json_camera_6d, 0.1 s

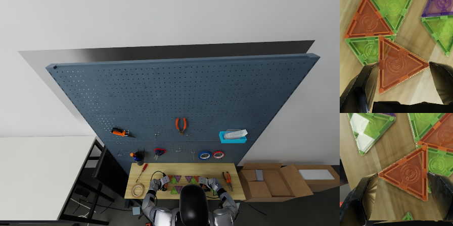R 277 612 1066, -37 61 71, 26 -66 70, 59. L -38 612 1079, 46 50 73, 40 61 -68, 59. Camera 1237, -4 -69 -73
{"right": {"position": [0.277, 0.612, 1.066], "rotation": [-0.895, -0.438, -0.087, 0.257, -0.663, 0.703], "gripper": 0.059}, "left": {"position": [-0.038, 0.612, 1.079], "rotation": [0.789, -0.609, -0.082, 0.402, 0.613, -0.680], "gripper": 0.059}}

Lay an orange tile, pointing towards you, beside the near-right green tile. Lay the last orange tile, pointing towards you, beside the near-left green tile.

{"right": {"position": [0.262, 0.615, 1.064], "rotation": [-0.907, -0.391, -0.154, 0.172, -0.679, 0.714], "gripper": 0.053}, "left": {"position": [-0.029, 0.620, 1.076], "rotation": [0.834, -0.529, -0.154, 0.277, 0.643, -0.714], "gripper": 0.053}}
